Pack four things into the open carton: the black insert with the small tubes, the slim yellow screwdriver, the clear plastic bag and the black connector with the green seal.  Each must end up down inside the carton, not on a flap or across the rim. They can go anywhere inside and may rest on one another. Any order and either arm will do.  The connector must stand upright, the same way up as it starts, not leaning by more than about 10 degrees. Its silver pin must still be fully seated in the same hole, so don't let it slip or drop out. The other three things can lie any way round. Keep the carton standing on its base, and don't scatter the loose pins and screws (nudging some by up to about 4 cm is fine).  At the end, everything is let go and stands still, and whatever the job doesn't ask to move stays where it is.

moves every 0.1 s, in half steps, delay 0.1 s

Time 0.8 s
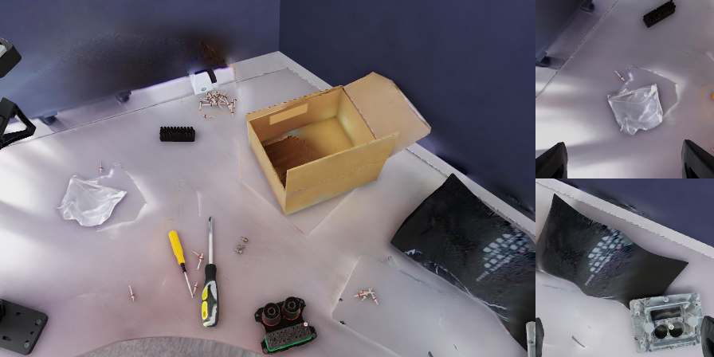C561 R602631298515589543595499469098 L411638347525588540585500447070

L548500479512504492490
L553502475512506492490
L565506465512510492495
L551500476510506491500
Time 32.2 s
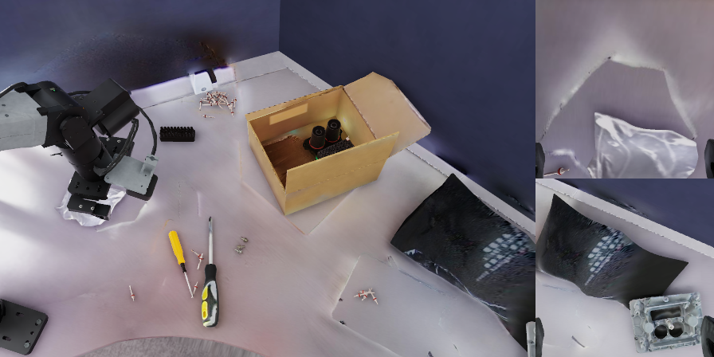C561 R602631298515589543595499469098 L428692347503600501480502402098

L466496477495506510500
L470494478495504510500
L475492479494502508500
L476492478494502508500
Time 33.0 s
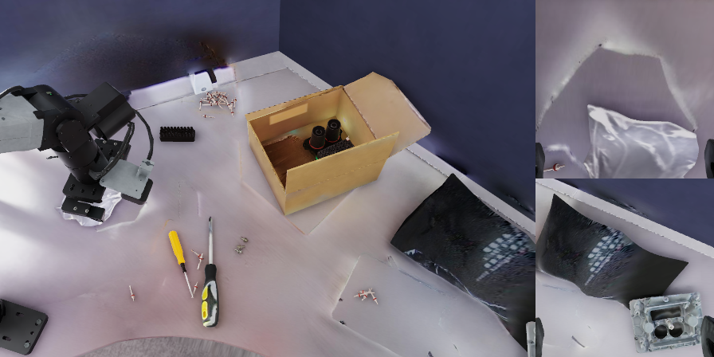C561 R602631298515589543595499469098 L427693347502600502478503402098

L478492477492500509500
L478492477492500509500
L478492477492500509500
L478492477492500507500
L478492477492500507500
L481492479494500506500
L481492479494500506500
L481492479494500506500
L481492479494500506500
L481494479492500507500
L481494481494500506500
L485498484494500506500
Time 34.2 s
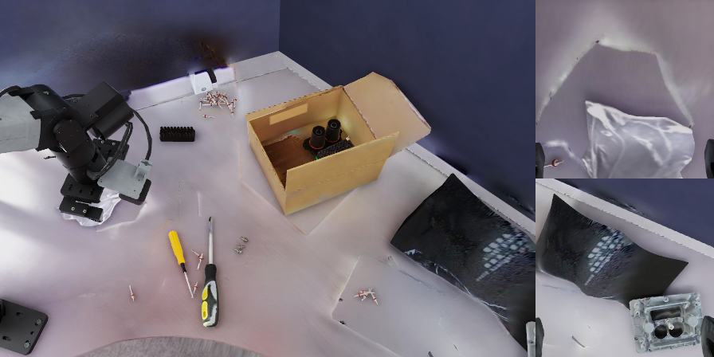C561 R602631298515589543595499469098 L426692347501600502478502402098

L485496486495500506500
L485496486495500506500
L487496485495500506500
L487496485495500504500
L487496485495500504500
L487498485495500504500
L487498485493500504500
L487498485493500504500
L483516484493500504500
L478530484495502504500
L478534484495502504500
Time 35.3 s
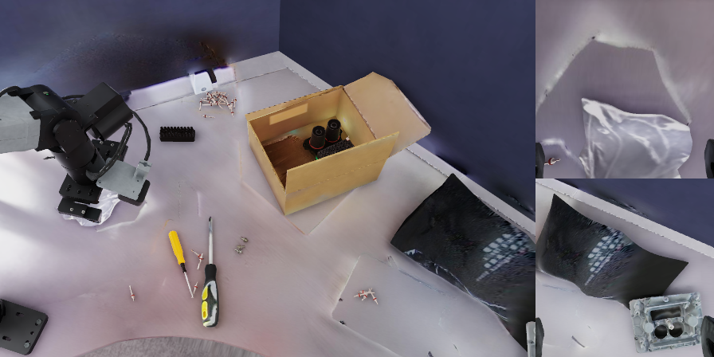C561 R602631298515589543595499469098 L424694346500600501479501402098

L486530488
L494526495
L494526495
L492526494
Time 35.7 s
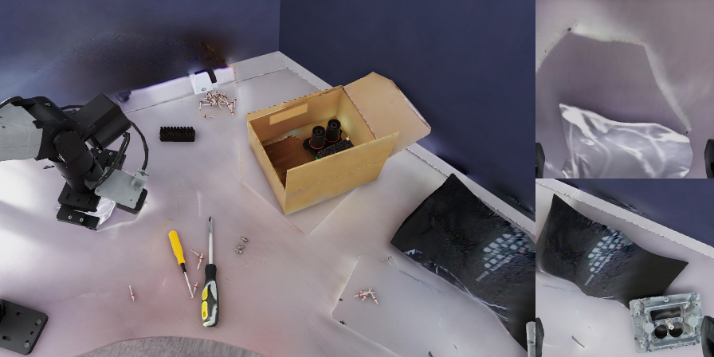C561 R602631298515589543595499469098 L423698345500600502478502402098

L491522492495500504500
L491524492493500504500
L491526490494500506500
L490530488492500507500
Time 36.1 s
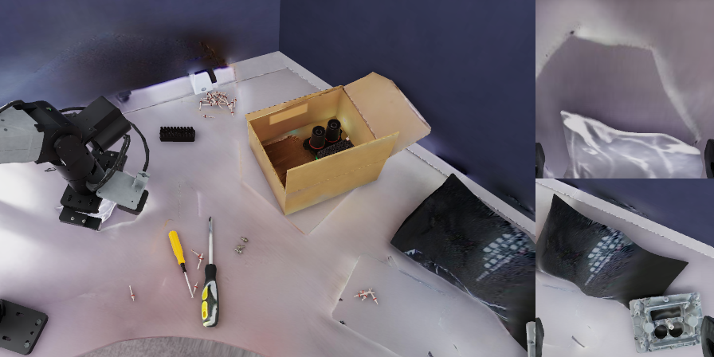C561 R602631298515589543595499469098 L424700346501600503478503402098

L490526486492500507500
L490520488494500506500
L490516488493500504500
L490514486494500506500
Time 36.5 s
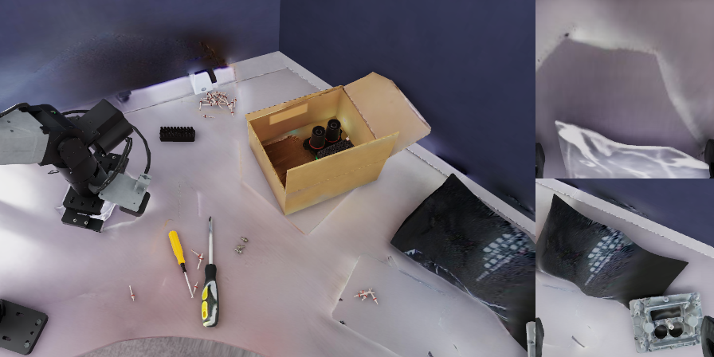C561 R602631298515589543595499469098 L424702346501600502478503402098

L490512486494500506500
L490512486492500507500
L489512485492500507500
L487512485492500507500
L487510485492500507500
L487510485492500507500
L489510485492500507500
L489510485492500507500
L487512485492500507500
L489510485492500507500
L489510485492500507500
L487510485492500507500
L487510485492500507500
L489510485492500507500
L489510485492500507500
L487510485492500507500
L489510485492500507500
L489510485492500507500
L487510485492500507500
L487510485492500507500
L487510485492500507500
L489510485492500507500
L486508481490500507500
L483504478488500508500
L483502478488500508500
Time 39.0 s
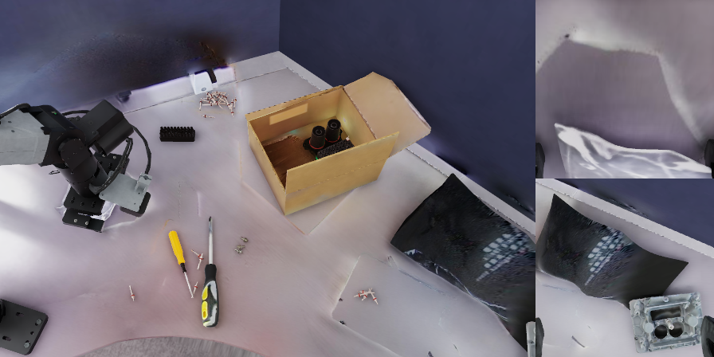C561 R602631298515589543595499469098 L423702346501600502478502402098

L483506480490500507500
L487510485492500507500
L490510486493500504500
L490510486493500504500
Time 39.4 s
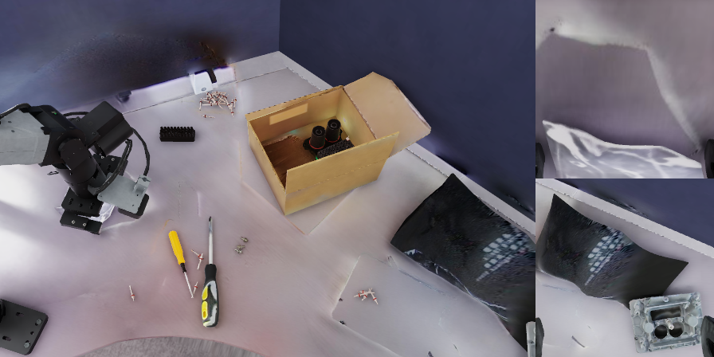C561 R602631298515589543595499469098 L423702345499600501478500402098

L490510486493500504500
L490508488493500504500
L492508488493500504500
L493506490495500504500
